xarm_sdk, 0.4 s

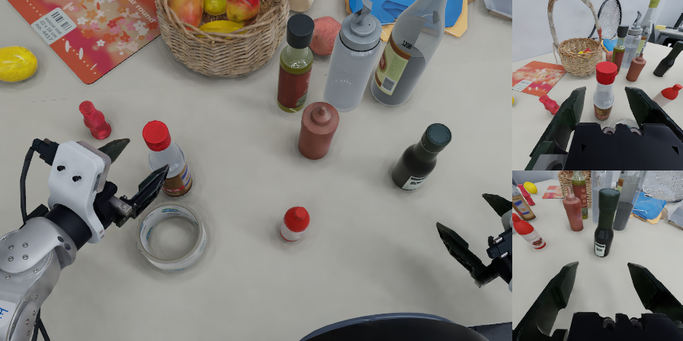R 245 -221 81, 83 35 -43, 39 -92 0, 69. L 341 160 148, 73 -61 -30, -63 -77 1, 55. Camera 99 58 668, 37 -4 -93, -12 -99 0
right.set_servo_cartesian([244.6, -220.9, 81.3, -179.8, -64.4, 22.6])
right.set_gripper_position(721)
left.set_servo_cartesian([340.8, 160.0, 147.7, 177.2, -72.3, -36.7])
left.set_gripper_position(571)

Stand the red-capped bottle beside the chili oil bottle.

right.set_servo_cartesian([244.8, -220.7, 81.5, -179.8, -64.4, 22.5])
right.set_gripper_position(728)
left.set_servo_cartesian([353.6, 146.6, 135.3, 177.1, -71.1, -36.5])
left.set_gripper_position(578)
